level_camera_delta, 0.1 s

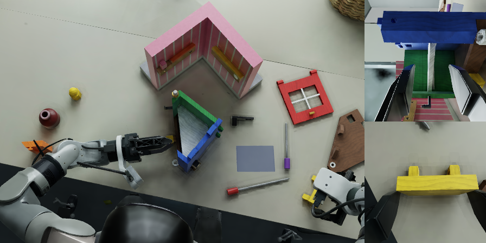R 325 917 65, -31 94 18, 52 1 86, 82. L -32 857 170, 99 0 13, 0 100 0, 42. Camera 936, 0 97 25, 100 0 0

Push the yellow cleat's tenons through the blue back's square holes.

R499502501500500500501 L500500500500500500501
